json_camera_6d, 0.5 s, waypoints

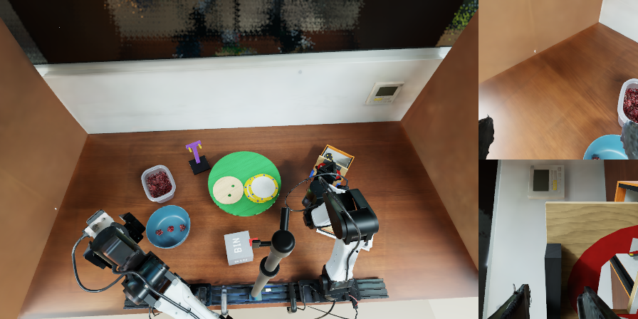R 357 28 998, 57 -69 45, 1 56 83, 30. L -351 192 688, -70 -21 69, 61 -67 42, 90. Camera 1012, -2 -55 -83
{"right": {"position": [0.357, 0.028, 0.998], "rotation": [0.823, 0.465, -0.326, 0.015, 0.556, 0.831], "gripper": 0.030}, "left": {"position": [-0.351, 0.192, 0.688], "rotation": [-0.371, -0.718, -0.589, 0.615, -0.665, 0.423], "gripper": 0.090}}

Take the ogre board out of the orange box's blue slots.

{"right": {"position": [0.357, 0.026, 0.996], "rotation": [0.823, 0.467, -0.323, 0.014, 0.552, 0.834], "gripper": 0.000}, "left": {"position": [-0.351, 0.192, 0.688], "rotation": [-0.372, -0.718, -0.588, 0.614, -0.665, 0.424], "gripper": 0.090}}
